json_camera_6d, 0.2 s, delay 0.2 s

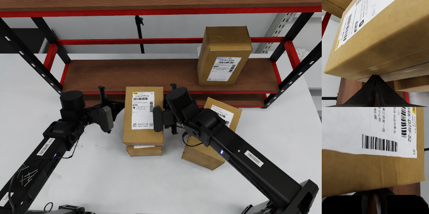R 16 -9 699, -38 -24 90, -2 -96 -27, 0. L -133 -9 701, 77 -28 57, 1 90 43, 0. Camera 795, -3 -45 -89
{"right": {"position": [0.016, -0.009, 0.699], "rotation": [-0.927, 0.120, -0.357, -0.023, -0.964, -0.265], "gripper": 0.000}, "left": {"position": [-0.133, -0.009, 0.701], "rotation": [0.635, 0.325, -0.701, 0.013, 0.902, 0.431], "gripper": 0.000}}

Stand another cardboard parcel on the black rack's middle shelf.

{"right": {"position": [-0.025, -0.055, 0.623], "rotation": [-0.841, 0.281, -0.463, -0.038, -0.883, -0.468], "gripper": 0.000}, "left": {"position": [-0.109, -0.056, 0.625], "rotation": [0.599, 0.471, -0.648, 0.004, 0.807, 0.591], "gripper": 0.000}}
